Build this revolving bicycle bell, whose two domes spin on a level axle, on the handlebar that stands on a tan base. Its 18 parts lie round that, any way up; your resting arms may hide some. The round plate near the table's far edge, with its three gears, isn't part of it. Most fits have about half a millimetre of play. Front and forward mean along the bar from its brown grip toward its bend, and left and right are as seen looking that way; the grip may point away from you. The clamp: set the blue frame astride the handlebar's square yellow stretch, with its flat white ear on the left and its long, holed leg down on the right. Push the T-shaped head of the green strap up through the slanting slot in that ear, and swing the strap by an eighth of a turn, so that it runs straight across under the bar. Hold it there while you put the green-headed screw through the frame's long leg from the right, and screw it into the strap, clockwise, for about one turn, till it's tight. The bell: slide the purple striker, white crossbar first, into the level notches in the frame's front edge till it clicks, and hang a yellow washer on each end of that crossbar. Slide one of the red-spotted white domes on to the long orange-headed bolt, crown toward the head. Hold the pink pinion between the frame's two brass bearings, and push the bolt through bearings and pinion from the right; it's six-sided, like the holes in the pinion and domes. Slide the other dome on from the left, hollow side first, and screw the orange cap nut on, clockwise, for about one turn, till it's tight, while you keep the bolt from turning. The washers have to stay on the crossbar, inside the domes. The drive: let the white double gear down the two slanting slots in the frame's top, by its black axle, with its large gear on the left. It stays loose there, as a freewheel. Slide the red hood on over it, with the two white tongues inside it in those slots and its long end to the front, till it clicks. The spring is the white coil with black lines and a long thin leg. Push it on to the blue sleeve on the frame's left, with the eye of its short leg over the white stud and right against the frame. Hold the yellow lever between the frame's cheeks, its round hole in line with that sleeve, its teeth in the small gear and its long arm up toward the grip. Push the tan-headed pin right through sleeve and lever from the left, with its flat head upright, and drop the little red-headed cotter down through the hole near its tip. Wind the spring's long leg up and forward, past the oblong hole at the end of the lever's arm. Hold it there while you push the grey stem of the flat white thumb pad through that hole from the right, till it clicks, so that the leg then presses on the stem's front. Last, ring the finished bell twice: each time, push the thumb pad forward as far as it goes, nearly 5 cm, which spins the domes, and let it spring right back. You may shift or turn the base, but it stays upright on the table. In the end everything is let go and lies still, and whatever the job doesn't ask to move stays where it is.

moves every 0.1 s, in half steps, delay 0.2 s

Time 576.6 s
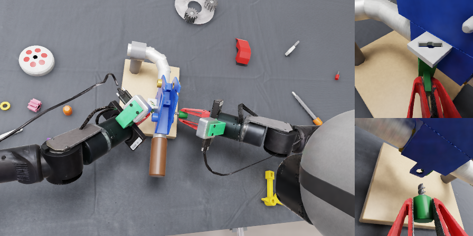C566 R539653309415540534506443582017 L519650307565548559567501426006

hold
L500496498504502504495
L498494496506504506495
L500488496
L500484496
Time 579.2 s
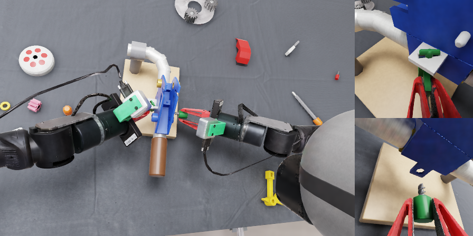C566 R539653309415540534506443582017 L518648308573550546551506414006

L504502502494514496495
L504504502496524498495
L504502502492518497495
L504502502492522497495
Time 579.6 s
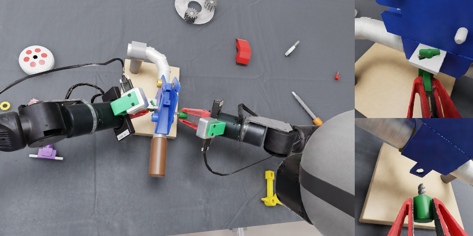C566 R539653309415540534506443582017 L518647308580550533535506406006

L504504500494532500495
L504502502490534499495
L504502502492534499495
L506504500494520500495
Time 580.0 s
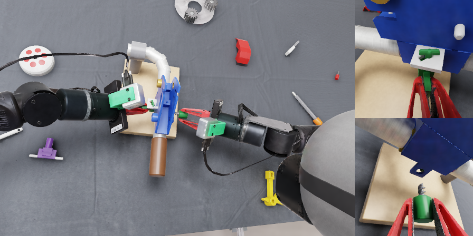C566 R539653309415540534506443582017 L518647308585550516515505401006

L506504500492520501495
L504504500494530502495
L504504500494522500495
L506504496494506500495
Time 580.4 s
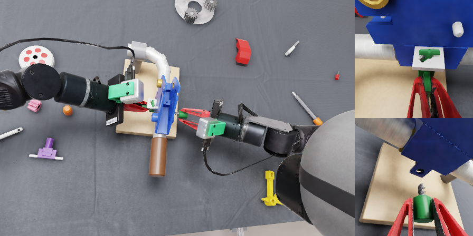C566 R539653309415540534506443582017 L518647309586551500497505400005

L506504496494500500495
L504504496
L504506496
L504506496
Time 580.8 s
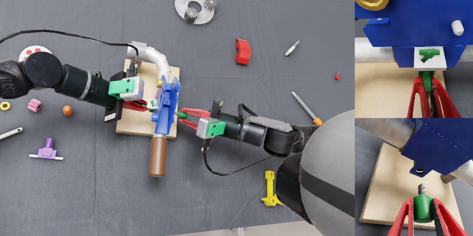C566 R539653309415540534506443582017 L518647309586551497495504400005

L502504496
L502502498
hold
hold
hold
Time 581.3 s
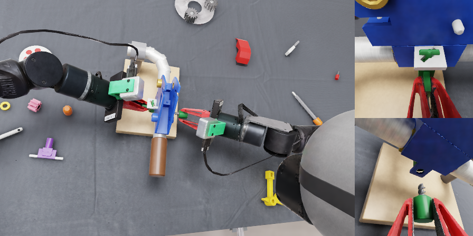C566 R539653309415540534506443582017 L518648309586551497494503400005

hold
L502504498498502502495
L502506498496502502495
L502506498496502504495
L502506498
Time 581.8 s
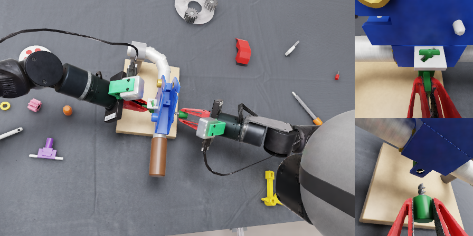C566 R539653309415540534506443582017 L518648309586551496494501400005

L502506500
L502506500
L502506500
L502506500
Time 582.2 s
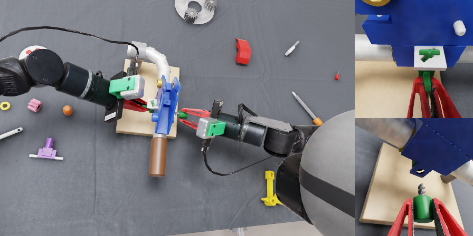C566 R539653309415540534506443582017 L518648309586551495494499400006

L500506498
L500506498
L502506498
L502506498
L500506498
L500506498
L500506498
L500506498
L502506498502498502495
L502504500
L502504498
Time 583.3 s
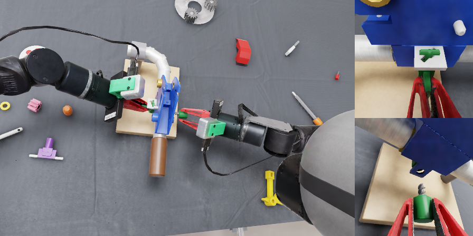C566 R539653309415540534506443582017 L518648309585552495494499400006

L502506498
L502506498
L502504498
L502506498
L502506498
L502504498
L502504498
L502506498
L502504498
L502504498
L502506498
L502506498
L502506498
L504506500500502500495
L504506500
L504506500
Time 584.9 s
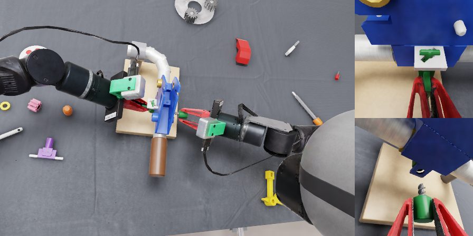C566 R539653309415540534506443582017 L518648309585553495494500400006

L504506500
L504506500
L502506500
L502506498
L502506500
L502506500
L502506500
L502506500
L502506500
L502506500
L502506500
R498500500 L502506500
R496498500 L502506498
R494498500498500500490 L502506500
R494498498 L502506500
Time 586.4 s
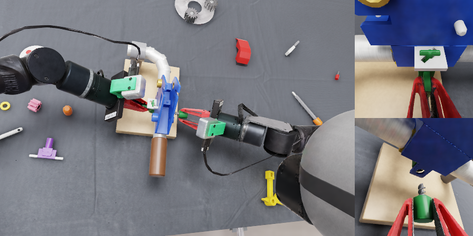C566 R538653309415540534506443582017 L518648309585553494493500400006

R494498500498500498490 L502506500
R494498500 L502506500
R492496499 L502506500
R492496497 L502506498
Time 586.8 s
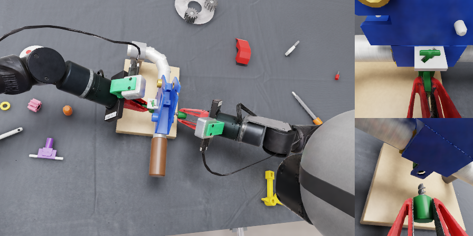C566 R538653309416541534506444583017 L518648309585553494493500400006

R492496497 L502506500
R494498500498498498490 L502506500
R494498500 L502506500
R494496502 L502506500
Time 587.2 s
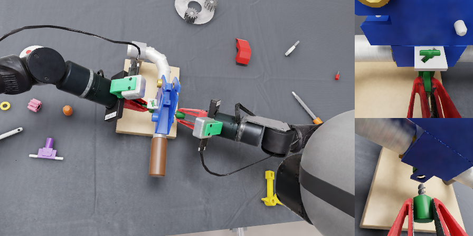C566 R537653308416542533505444583017 L518648309585553494493500400006

R496498502 L502506500
L502506500
L502506500
L502506500
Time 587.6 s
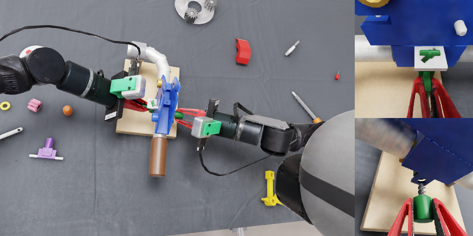C566 R536652308416542533505445583017 L518648309585553494493500400006

L502506500
L502506500
L502506498
L502506500
L502506500
L502506500
L502506500
L502506498
L502506500
L502506500
R498500500 L502506500
R496500502 L502506500
R494500502 L502506500
R494500502502498502490 L502506500
R496502504 L502506498
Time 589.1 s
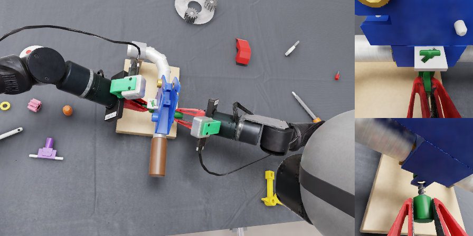C566 R535652308415542533505445583017 L518648309585553494493500400006

R496502504 L502506498
R494502502 L502506500
R494500502 L502504500
R494502502 L502506500
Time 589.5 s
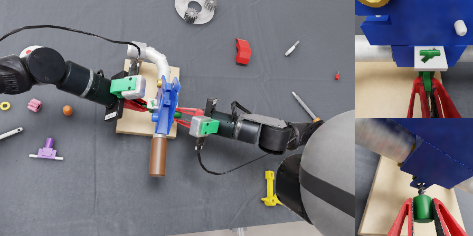C566 R534652308415542532504445583017 L518648309585553494493500400006

R494502502 L502506500
R494500502 L502506500
L502506500
L502506500
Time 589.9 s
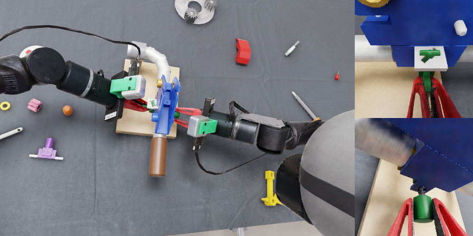C566 R533652308415541532504445583017 L518648309585553494493500400006

L502506500
L502506500
L502506500
L502506500
L502506500
L502506500
L502506498
L502506500
L502506500
L502506498
L502506498
R498500500 L502506498
R496498498 L502506498
R494498498 L502506498
R494498496500498500490 L502506498
R492496495 L502506498
R492496495 L502506498
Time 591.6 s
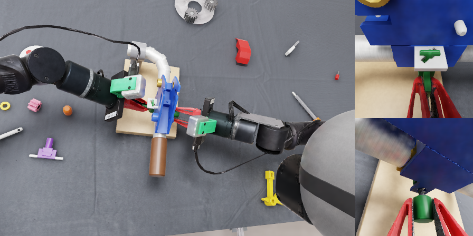C566 R533652309415541533504444582017 L518648309585553494493500400006

R492496495 L502506498
R492496495 L502506498
R492496495 L502504498
R492496495 L502506498
R492496495 L502506498
R492496495 L502506498
R492496495 L502506498
R492496495 L502506498
R492496495 L502506498
R492498495 L502506498
R492496495 L502506498
R492496495 L502506498
R494498498482498503490 L502506498
R494498498466498503490 L502506498
R494498498460500503490 L502506498
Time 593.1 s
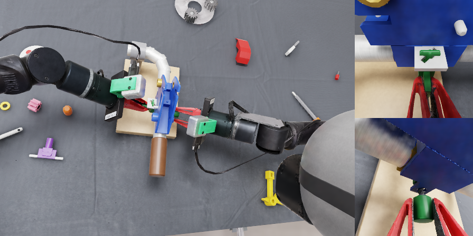C566 R533652309415543531504447585017 L518648309585553494493500400006

R492496497462500503490 L502506498
R492496497462500503490 L502506498
R492496499462500503490 L502506498
R492496497462500503490 L504504498
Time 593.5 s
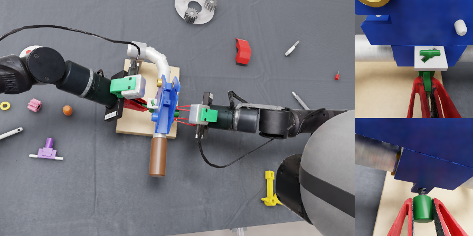C566 R533652308414548518505473596017 L518648309585553494493500400006

R492498497462500503490 L504506498
R492498499462500503490 L502506498
R492498499460500503490 L502506498
R492498499460500503490 L502506498
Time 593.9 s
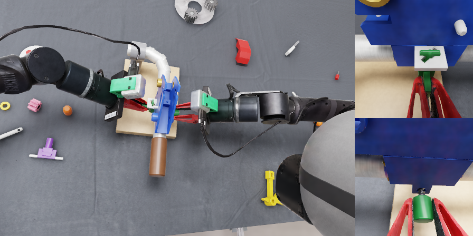C566 R533653308413550505506500600017 L518648309585553494493500400006

R492498499462500503490 L504506496
R492498499462502503490 L504506498
R492500497460502503490 L502506498
R492500497462500503490 L502506498
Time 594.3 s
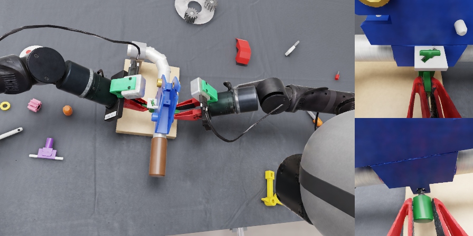C566 R533652308413548491506528596017 L518648309585553494493500400006

R490500497460500503490 L504506498
R490500497462502503490 L504506498
R490502497466502503490 L502506498
R490502495476502502490 L502504498
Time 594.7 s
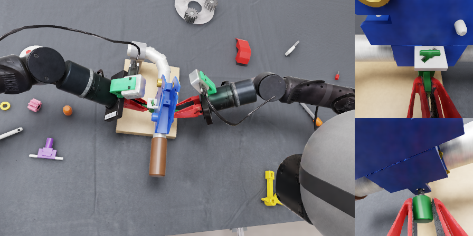C566 R533652308412543479505553585017 L518648309585553494493500400006

R490502495472502502490 L504504498
R490502495464502503490 L504504498
R490502495460502503490 L502506498
R490502495460502503490 L504506498
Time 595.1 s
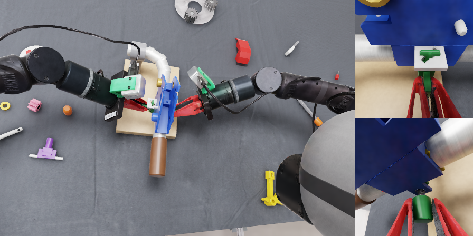C566 R533652308412536470505569572017 L518648309585553494493500400006

R490502495460504503490 L504504498
R490504495458504503490 L502506498
R490504495458502503490 L504506498
R490504495460502503490 L502506498
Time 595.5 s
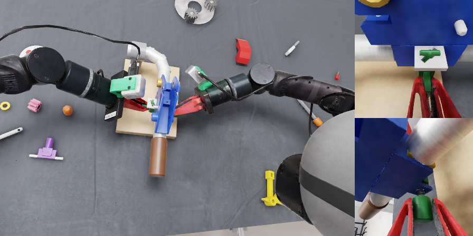C566 R533652308411526463504586550017 L518648309585553494493500400006

R490504495460504503490 L502506498
R490504495458504503490 L504506498
R488502495458502503490 L504504498
R488502495460502503490 L504504498
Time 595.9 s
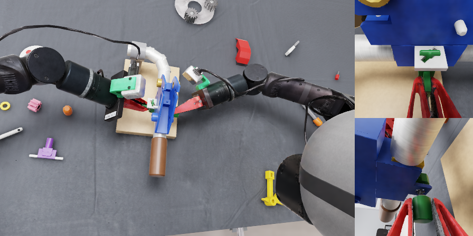C566 R533652308410513458502597525017 L518648309585553494493500400006

R490502495460502501490 L504506496
R490502495458502501490 L502506498
R488504495474502502490 L502506498
R488504495490502501490 L502506498
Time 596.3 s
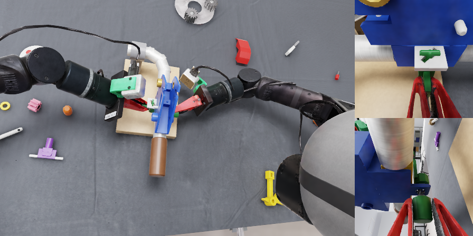C566 R533652308410500456502600497017 L518648309585553494493500400006

R490502495 L504506498
R490502495 L504506498
R490502495 L502506498
R490504497 L502506498
